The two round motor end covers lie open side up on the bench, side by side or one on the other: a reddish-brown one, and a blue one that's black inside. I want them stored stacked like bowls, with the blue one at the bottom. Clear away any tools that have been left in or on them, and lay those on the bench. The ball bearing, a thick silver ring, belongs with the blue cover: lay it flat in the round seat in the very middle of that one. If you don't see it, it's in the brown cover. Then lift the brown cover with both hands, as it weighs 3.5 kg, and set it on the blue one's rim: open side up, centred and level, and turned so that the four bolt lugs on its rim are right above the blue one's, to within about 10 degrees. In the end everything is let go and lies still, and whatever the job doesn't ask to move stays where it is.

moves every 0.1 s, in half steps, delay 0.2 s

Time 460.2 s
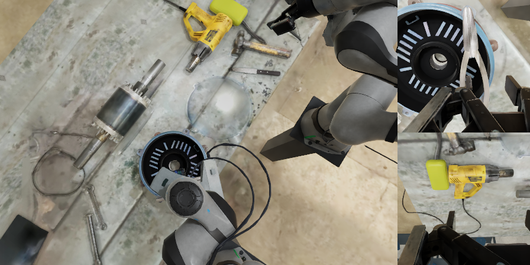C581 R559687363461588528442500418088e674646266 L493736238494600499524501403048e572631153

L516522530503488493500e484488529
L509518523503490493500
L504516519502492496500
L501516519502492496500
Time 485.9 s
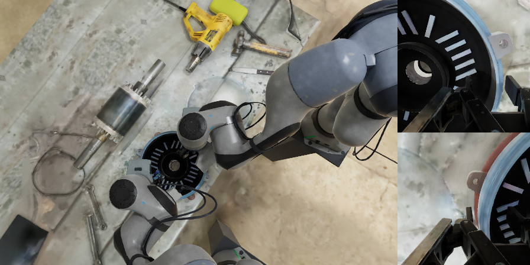C581 R501761280500600499430499428049e594626303 L463760241503600501429503429048e526621176

R502496503 L499500496
R502494503 L498498497
R502494503 L498498497
R504494502 L498498497
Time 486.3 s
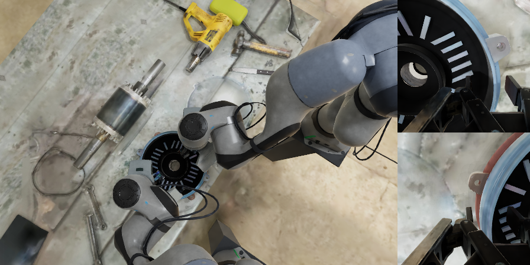C581 R502762280500600499430500428049e594626303 L463761240501600500430501429048e526621176

R504494502 L498498497
R504494502
R502494503
R502494503
R503494505
R502494503
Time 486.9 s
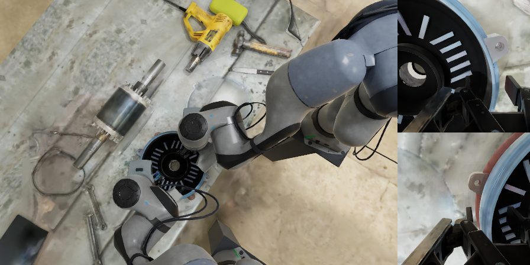C581 R502762280500600499430500428049e594626303 L463761240500600500430500429048e526621176

R502494503502502499482 L500496500500500500482
R504496502502500499482 L500496500500500500482
R504496502502500499473 L500496500500500500473
R504496502500500500487 L500496500500500500488
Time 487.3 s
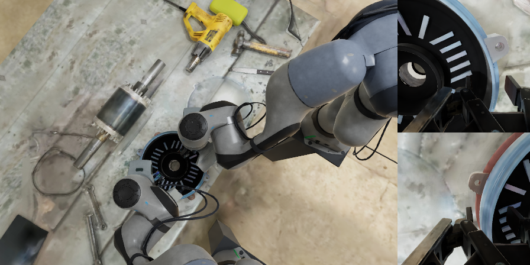C581 R502762280500600499430500428041e594626303 L463761240500600500430500429040e526621176

R504496502500500500485 L500496500500500500485
R502496503500500500493 L500496500500500500494
R504496502500500500488 L500494500500500500488
R502494499500498500493 L503494500500500500493
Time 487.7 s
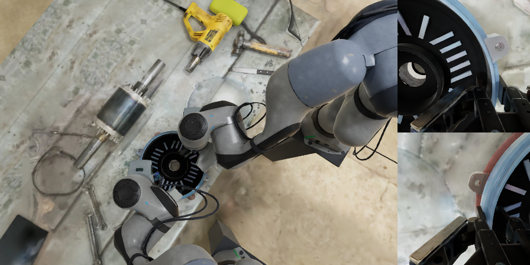C581 R502762280500600499430500428019e594626303 L462761240500600500430500429018e526621176

R500494497500498500485 L504494502500502500485
R500494497500498500487 L504494502500502500486
R500484497500498500487 L504486502500502500486
R500476497500498500487 L504478502500502500486
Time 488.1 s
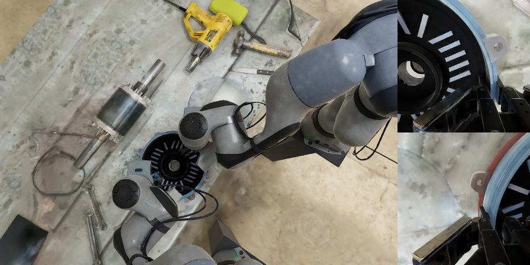C581 R502762280501600499430500429014e594626303 L462761240500600500431500428014e526621176

R500470497 L504470502
R500462497 L504464502
R500458497 L504458502
R500452497 L504454502
R500448497 L504448502
R500442497 L504444502
